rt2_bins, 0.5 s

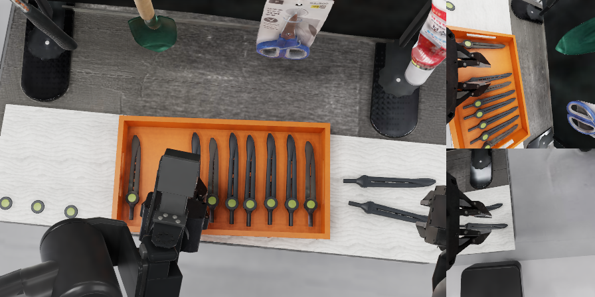R 411 -318 64, 14 0 -99, -98 13 -14, 26. L 420 49 76, 61 -2 -79, -11 -99 -5, 30. Camera 298 -21 950, 21 2 -98, 9 -100 0

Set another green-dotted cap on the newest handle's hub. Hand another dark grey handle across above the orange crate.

0 128 128 128 128 128 128 195 113 179 131 143 174 77 181
